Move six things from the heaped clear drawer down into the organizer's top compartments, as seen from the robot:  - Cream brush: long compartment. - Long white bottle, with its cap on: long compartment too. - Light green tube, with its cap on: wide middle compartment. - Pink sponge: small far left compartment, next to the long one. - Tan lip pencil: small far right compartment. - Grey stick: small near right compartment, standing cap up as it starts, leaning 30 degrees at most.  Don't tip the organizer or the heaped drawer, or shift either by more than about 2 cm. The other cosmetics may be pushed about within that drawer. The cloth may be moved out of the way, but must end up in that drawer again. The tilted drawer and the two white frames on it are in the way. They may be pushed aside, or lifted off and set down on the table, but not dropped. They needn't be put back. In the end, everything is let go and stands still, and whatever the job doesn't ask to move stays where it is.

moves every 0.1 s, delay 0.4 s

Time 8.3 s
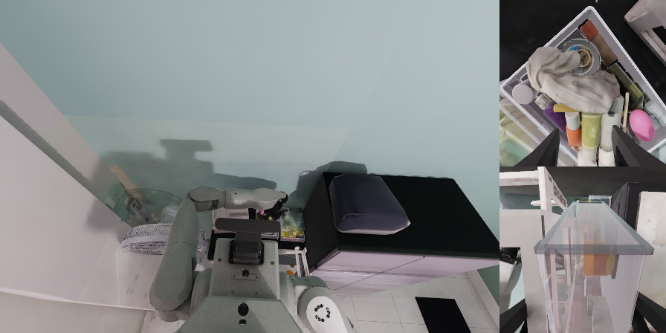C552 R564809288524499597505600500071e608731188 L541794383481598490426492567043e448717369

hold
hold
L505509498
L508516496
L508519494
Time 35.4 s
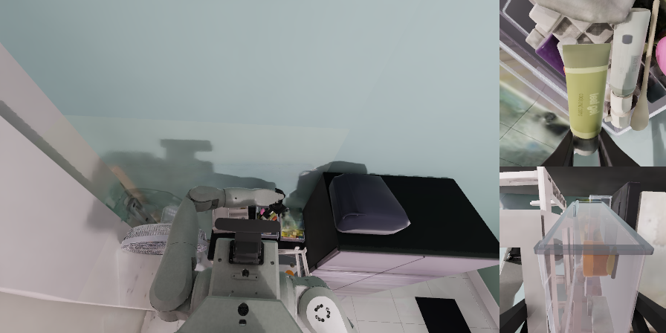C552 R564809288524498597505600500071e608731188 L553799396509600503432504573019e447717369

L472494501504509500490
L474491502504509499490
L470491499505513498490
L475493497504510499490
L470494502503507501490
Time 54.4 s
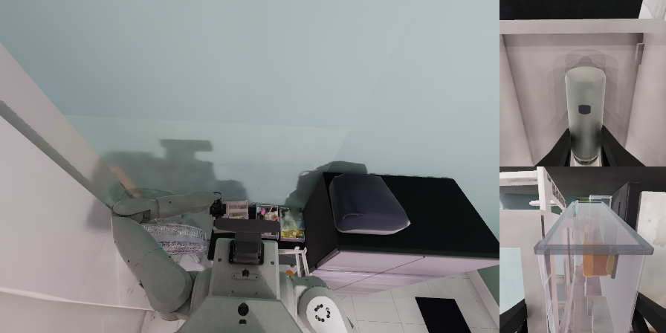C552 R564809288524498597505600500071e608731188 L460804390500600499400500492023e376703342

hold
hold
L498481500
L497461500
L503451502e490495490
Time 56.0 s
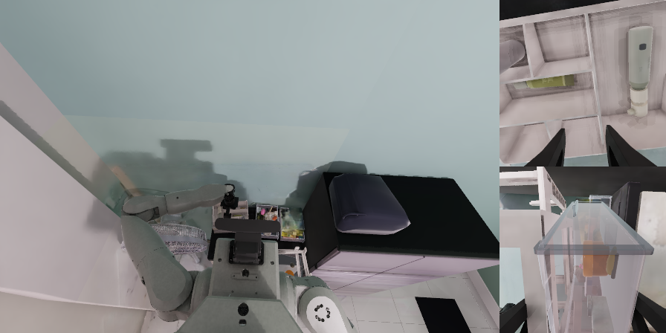C552 R564809288524498597505600500071e608731188 L480785394497600502400497507033e385709348

L530503498500507500500
L530500501500506500500
L529502504500506501500e526511511
L536503506501508502500e534511514
L530501500501506500500
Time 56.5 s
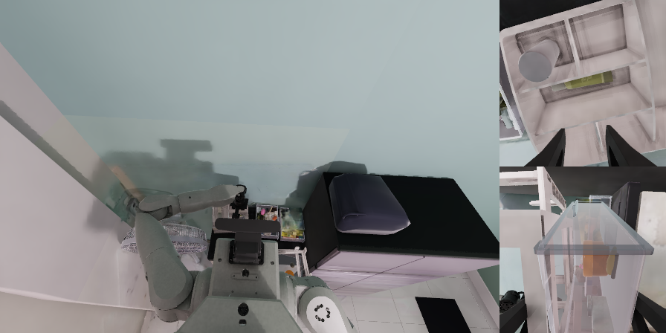C552 R564809288524498597505600500071e608731188 L494787394495600502402495518033e397716354

L529503498500506501500
L529504502500507501500
L535504505500508502500
L527501500500506501500
L529500500500506500500
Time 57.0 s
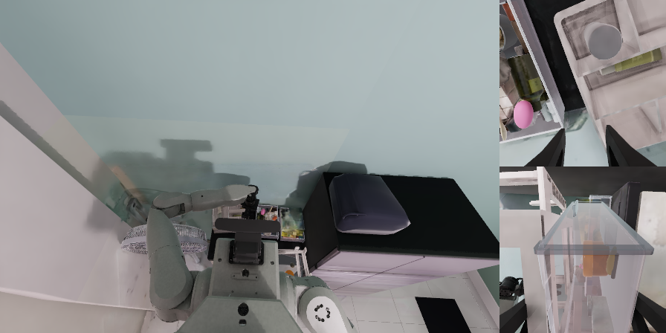C552 R564809288524498597505600500071e608731188 L509786395495600505404494528033e410719360

L530501503501507501500
L535503506501507502500
L528500501500506501500
L525507499500504500500
L519514501500503501500
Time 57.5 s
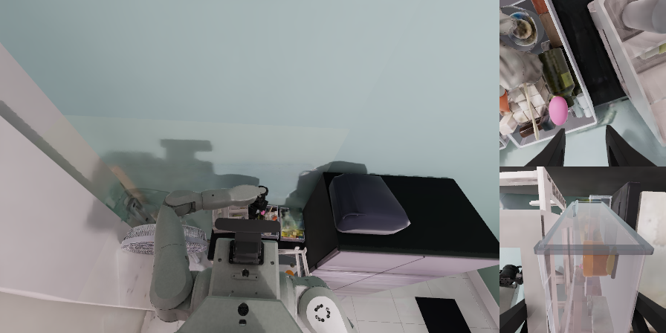C552 R564809288524498597505600500071e608731188 L521788395494600505407493537033e421720363

L517518502
L517516496
L514514494
L508513497
L503512499
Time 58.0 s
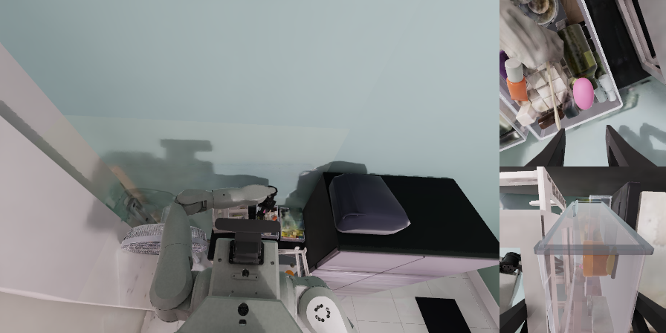C552 R564809288524498597505600500071e608731188 L533791399491599508411489544033e434721366

L502511498
L502510498
L503510498
L504510497
L503509497500500500500e503511495
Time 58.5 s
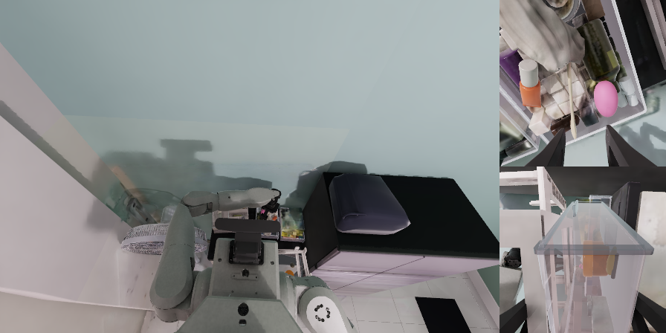C552 R564809288524498597505600500071e608731188 L538796397492599507411489545033e440725365

L501506497e502509495
L501504496
L500502498
hold
hold
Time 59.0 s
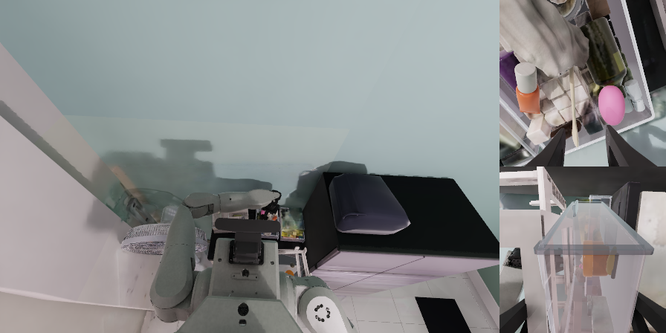C552 R564809288524498597505600500071e608731188 L539800397492599507411489544033e441727364

L501509500500500500489
L502516501500501500489
L502514501500501500494
L502515496
L502514497
L503512498499499500500e505511494
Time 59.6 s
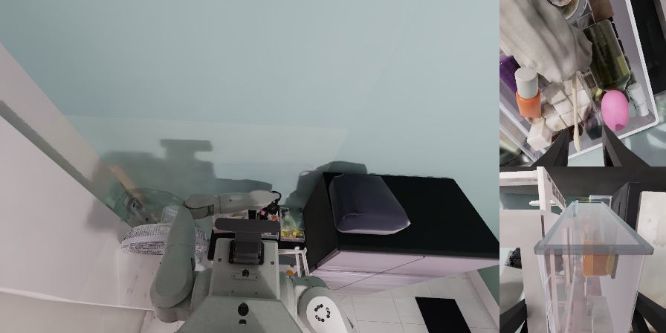C552 R564809288524498597505600500071e608731188 L539802397492599508411489544024e442729363

L502511498e504511494
L502511496
L501509498
L501508499
L501507499
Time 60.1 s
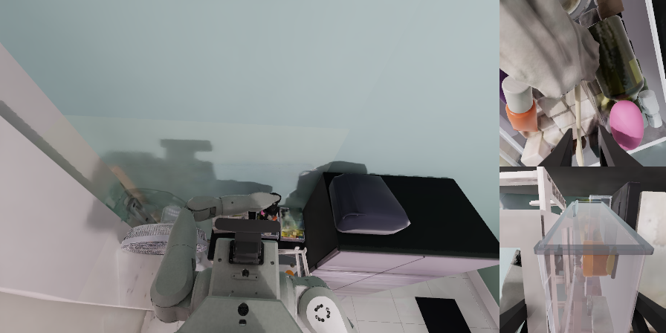C552 R564809288524498597505600500071e608731188 L540807397492599507411489545021e443731362

L501505497
L501503497
L501502499
hold
hold
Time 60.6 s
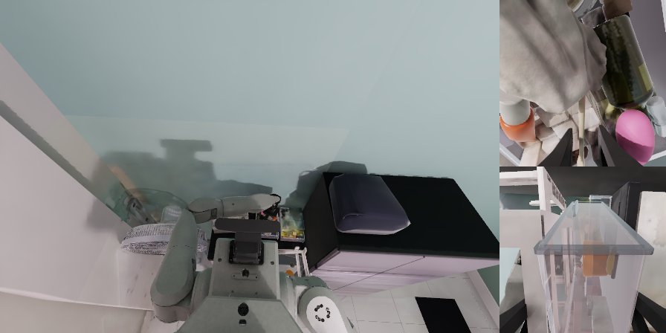C552 R564809288524498597505600500071e608731188 L540811397492599507411489544021e444734360

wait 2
L500501499500500500479
L500500499500500500479
L500500500500500500493
L500500500500500500495
L500500500500500500495
L500500500500500500495
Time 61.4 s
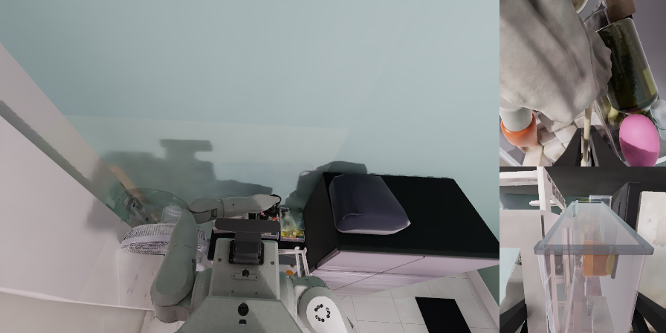C552 R564809288524498597505600500071e608731188 L541811397492599507411489544006e445734360

L499499501
L498498502
L500492507
L502485511
L503474512501497499495
L503463515502494498495
L498450513503490495495
L491444507502487493495
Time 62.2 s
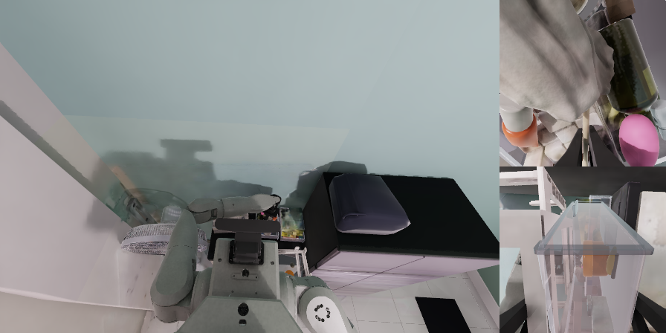C552 R564809288524498597505600500071e608731188 L541811397492599506411490545006e444734360

L475458501502488495495
L466475499501490497495e459482501
L465485498501491498495e462483500
L462491497501493500495
L462491497501494499495
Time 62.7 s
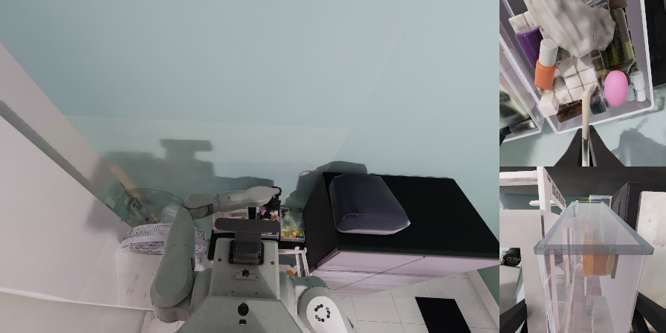C552 R564809288524498597505600500071e608731188 L541791399498600507405496532005e439728363

L463493496500495499495
L461494497501494500496
L460495496501494500496
L462496495500495499495e464488489
L461496495500494499496e464488488
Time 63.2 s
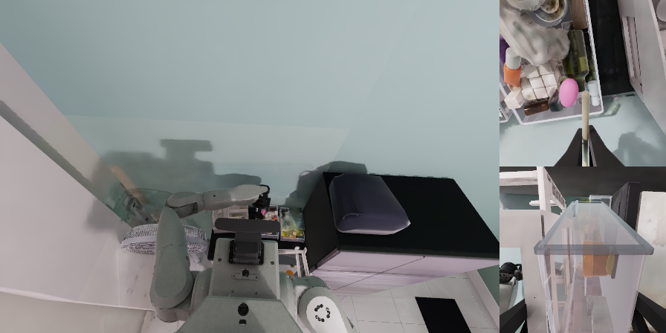C552 R564809288524498597505600500071e608731188 L525785397499600508402498520005e422723362

L460495495501494500496
L461493496501495500496
L461493497501495500496
L461494497501494500496
L462494496501494499496
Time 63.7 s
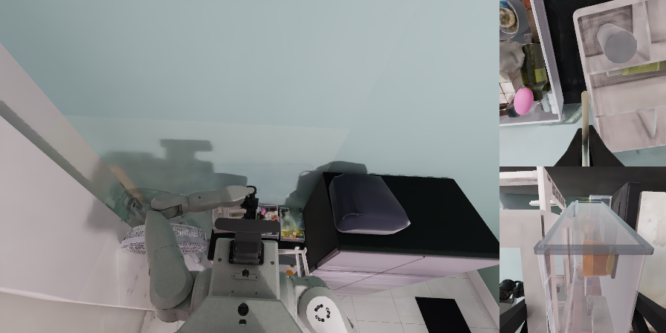C552 R564809288524498597505600500071e608731188 L507785394499600508401498511005e405719357

L462495495501494499496
L460494495501494500496
L461495495501494500496
L463495495501494499496
L466496496501495499496
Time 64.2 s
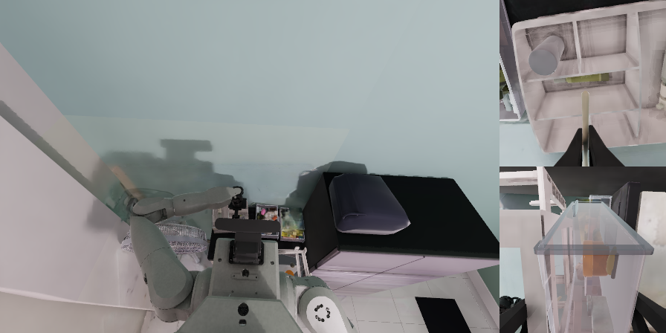C552 R564809288524498597505600500071e608731188 L491782392498600508400498504005e391716350

L470496497500496500496
L476497497500496500496
L485496499
L495502500
L501507501
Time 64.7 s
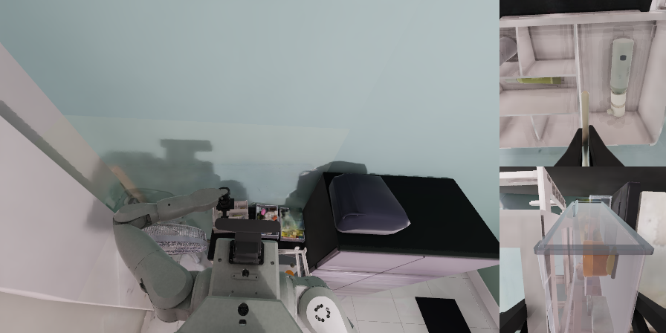C552 R564809288524498597505600500071e608731188 L472781390498600509400499495005e377712339

L503509500
L502508500
L502508500
L502508500
L502508501
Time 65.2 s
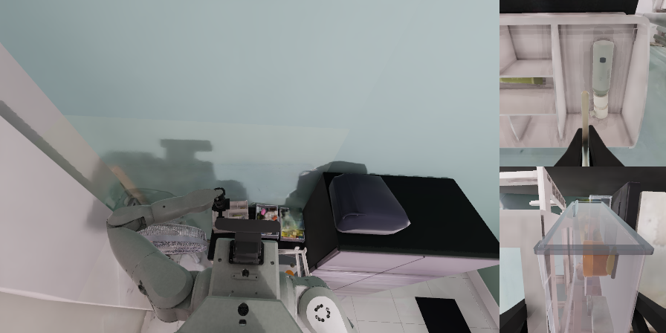C552 R564809288524498597505600500071e608731188 L467781389498600510400499492005e373711335

L502506500
L501503500
hold
hold
hold
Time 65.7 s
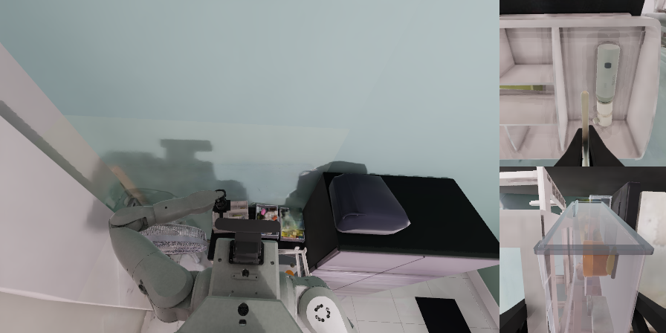C552 R564809288524498597505600500071e608731188 L468785389498600509400499492005e374713335

L501502501e501499501
L503509499e502496505
L506518498e504492510
L507522499500500499496e506488514
L505521503e507485516
L500520505e507482516
L496518506e507483515
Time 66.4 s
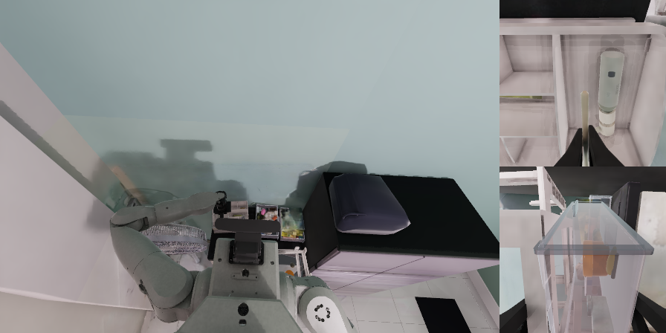C552 R564809288524498597505600500071e608731188 L469790387499600508400499492005e374712337

L496513507502500501496e506485512
L497505507e504490508
L499500505e503494505
L500499502e501495503
Le501495503
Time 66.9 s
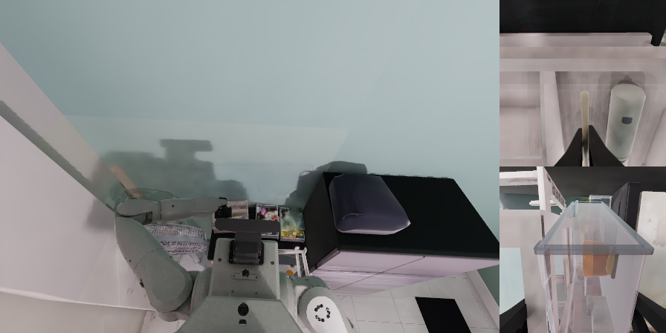C552 R564809288524498597505600500071e608731188 L469802386500600507400500492005e377707342

L500499502e501495503
Le501495503
Le501495503
Le501495503
Le501495503
L500499500500500500514
L500499500500500500511
L500500500500500500508
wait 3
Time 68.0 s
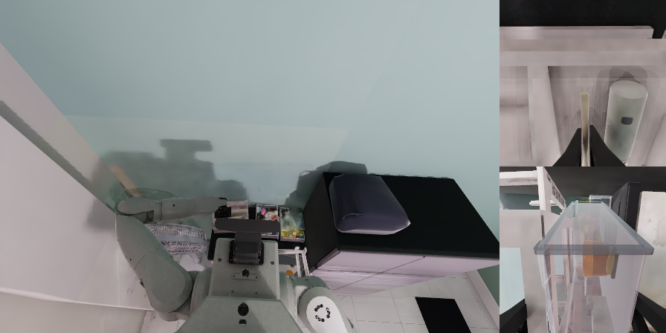C552 R564809288524498597505600500071e608731188 L468804387499600509400500492011e378705343

L499482500
L497463500
L502451503e490496490
L506452508e494502492
L520478504499505501500
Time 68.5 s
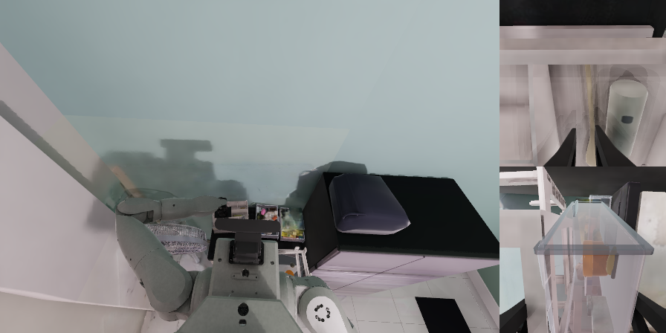C552 R564809288524498597505600500071e608731188 L468803387499600509400500492015e378705343

L528503497495510504500
L536506500496510503500e529524520
L539501506498509502500e531528518
L538505506497509502500
L535511503496509504500
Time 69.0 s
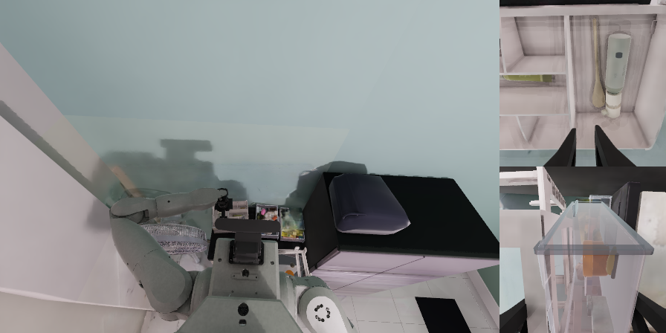C552 R564809288524498597505600500071e608731188 L471784391499599512400499493015e376702342

L538506504497510503500e536520519
L540502507498510502500e537520517
L539503507498508502500
L536508503497509504500
L539504506497510503500
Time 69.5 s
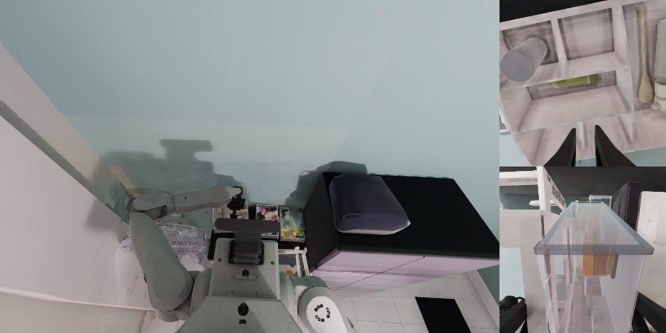C552 R564809288524498597505600500071e608731188 L489786394494600507401493511015e393711353

L539502508498509502500
L538500509498509502500
L538500508498509503500
L537501508498509503500
L534509505499507502500
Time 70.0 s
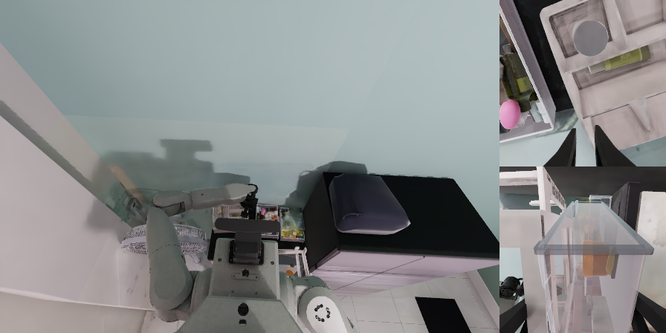C552 R564809288524498597505600500071e608731188 L507787398491599505404490526015e411716361

L527515503499504502500
L520518501499503502500
L514516498499502502500
L509515497
L505514498
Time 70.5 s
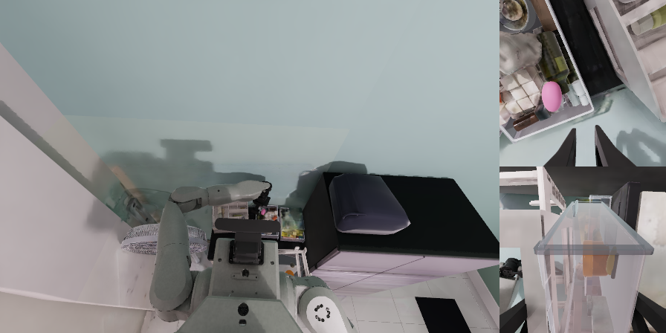C552 R564809288524498597505600500071e608731188 L524787402488599504409487539015e429717367

L503513498
L502512497499500500500
L503511496
L503510497
L503510497499499500500
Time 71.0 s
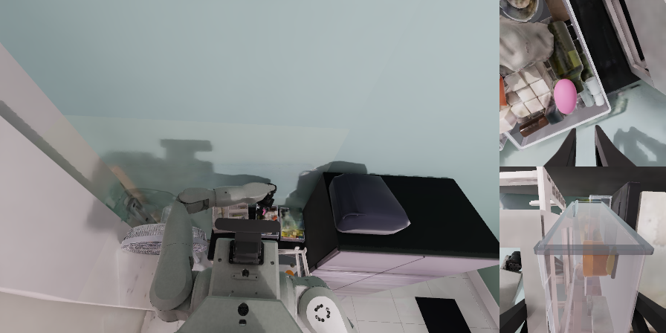C552 R564809288524498597505600500071e608731188 L529793403486599504410485540015e436719367

L503509497
L501507497e502509496
L500504498e501507497
L501503497
L499502499
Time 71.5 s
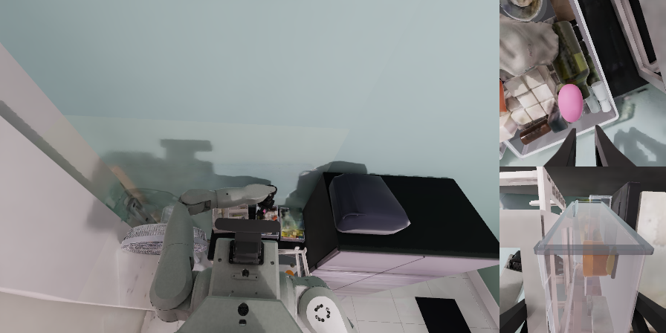C552 R564809288524498597505600500071e608731188 L531797402486599503409486540015e438722366

L499502499
L499502499
hold
L501509500501498501526
L502516501501495501526
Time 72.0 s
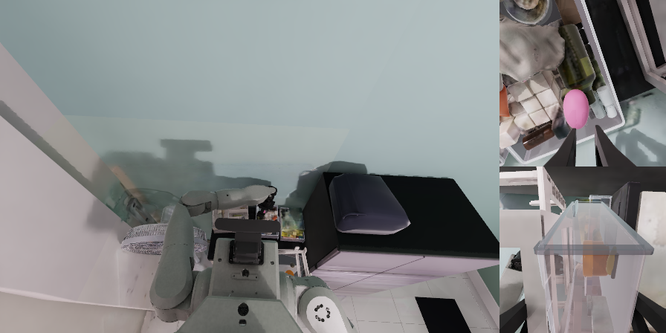C552 R564809288524498597505600500071e608731188 L531799401487599502409487539015e438724365

L503517500500496500515
L503517496
L502514497500499500500
L502511498e503513494
L502510497e503513493
L503511495
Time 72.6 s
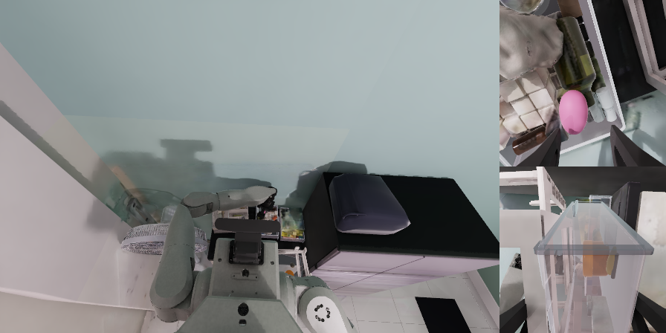C552 R564809288524498597505600500071e608731188 L531802402485599503408485535040e440726365

L501510497
L501509499
L501507499
L502504498
L502503497
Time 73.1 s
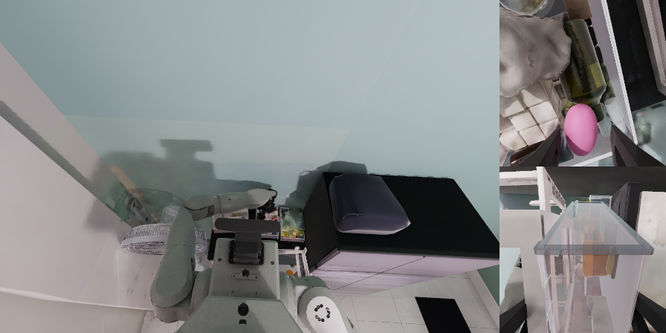C552 R564809288524498597505600500071e608731188 L532808401486599503407485534040e441730362

L502502498
L501502498
L500502499
L500501499
hold
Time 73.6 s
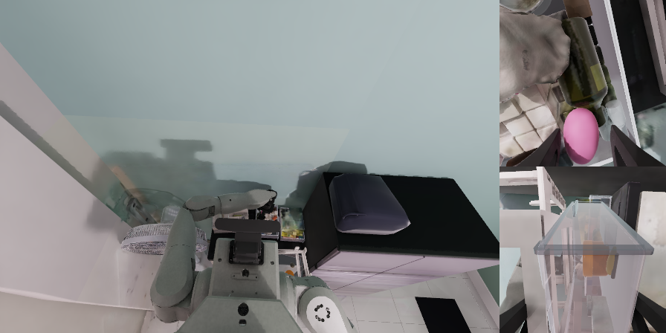C552 R564809288524498597505600500071e608731188 L532809402485599503407485534040e442731362

hold
hold
L500500500500499500476
L500500500500499500476
L500500500500499500487
hold
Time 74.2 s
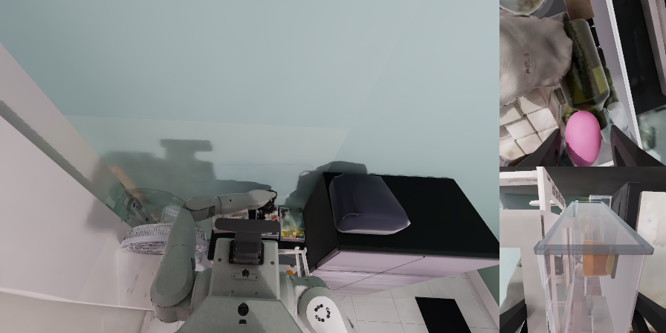C552 R564809288524498597505600500071e608731188 L532810401485599503407485534040e442731362

hold
hold
L499499502500500500507
L497497504
L499484504
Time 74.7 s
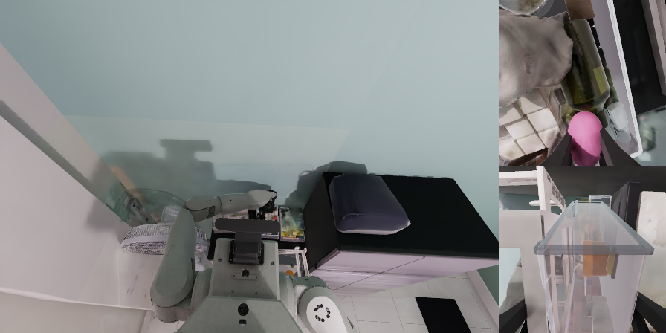C552 R564809288524498597505600500071e609731188 L532810401485599503407485534020e441731362

L501472502
R500485517 L499456503500495496500
R500471535 L494446506501489492500
R501461549 L475451507501486492500
R503462554502500499490e502504504 L460460507501487494500
R504474547e490506497 L453477505501489497500e452477497
R502480535499503500490 L455491503500492499500e458479496
R497487528497502501490 L459494503500494500500
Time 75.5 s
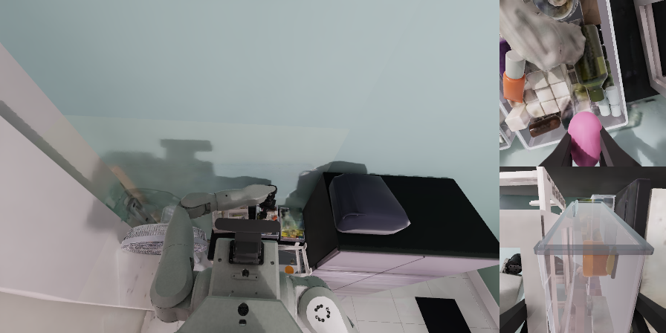C552 R563805293525501597504600498071e610730189 L534796400491600500404492528020e438727364

R501492521e487507496 L477491505501496499500
R504489529502500497490e484511497 L477494501500496499500
R502493531500501497490 L472494500500495499500
R498498533497501499490 L464492501500494499500
R501492527e491514506 L471495505500495500500
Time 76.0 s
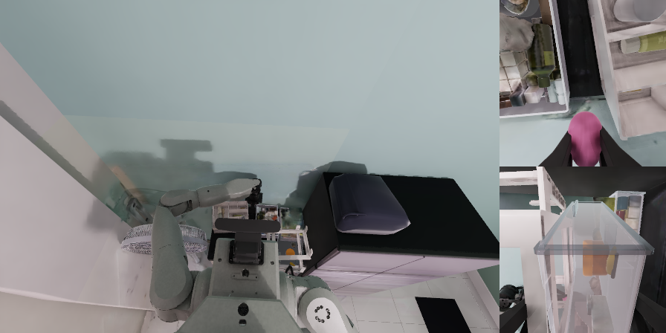C552 R565794313527504596504600495071e611734192 L514785403496600500401496511020e417719363

R503489530502499497490e486515504 L472495504500496500500
R502496530499500497490 L472493501500496499500e476488491
R499503534497501498490 L467492500500494498500e471487488
R501495528e481518505 L472493504501495500500
R504492530502500497490e475519502 L471495504501495500500
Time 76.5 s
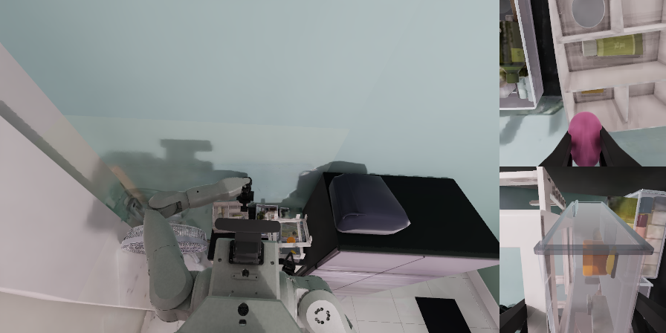C552 R567789330526501596510599496071e608742197 L501783403497600499400497504020e405716358

R502497529499501498490 L470494501501495500500
R498504533496501499490 L465493501500495499500
R501495528e477519507 L472495503500496500500
R506489531503500497490e469520505 L488506503
R504497530e466521507 L502514501
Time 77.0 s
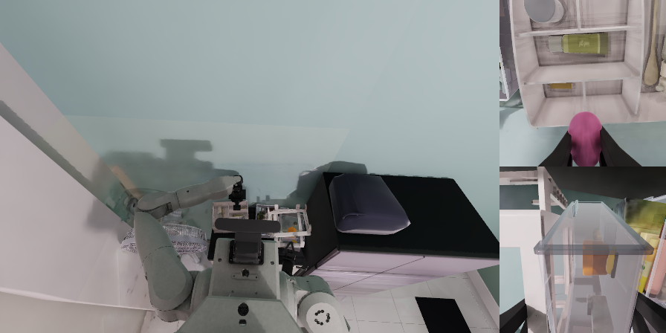C552 R569788343526500596516599495071e602749200 L490781404498600499400498497020e396713355

R498507529498501501490 L508517499
R501500526 L504516497
R505497522e481514511 L500510498
R504504517e476512505
R502511512
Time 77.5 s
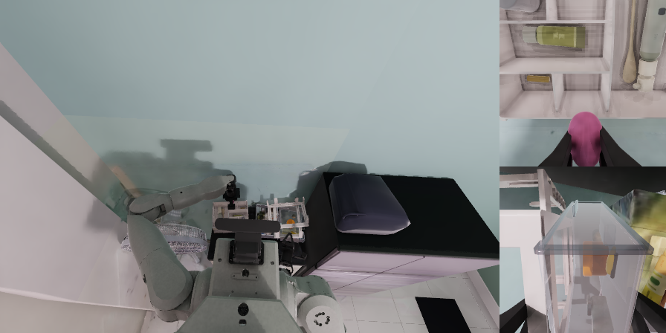C552 R569790357527506596516598490071e591759206 L482782405499600500400499492020e389712351

R498510509 L500499501
R500505509 L500498501
R503501508e487505503
R502502505e485504500 Le500504498
R501504501 Le500505498
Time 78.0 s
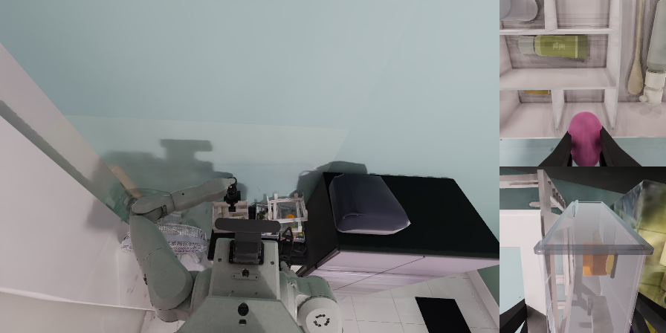C552 R570792366527504596517598491071e584766211 L482786404499600499400499492020e390714350

R499505499
R500505500 L499503498
R501505501 L499502498
R501504501
R501501501e493501499
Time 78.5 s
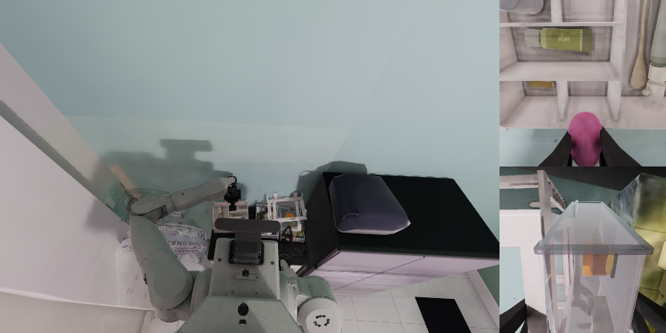C552 R570795368527504596518598491071e580768212 L483784405500600500400500492020e391714350

Re494501499
hold
hold
hold
hold
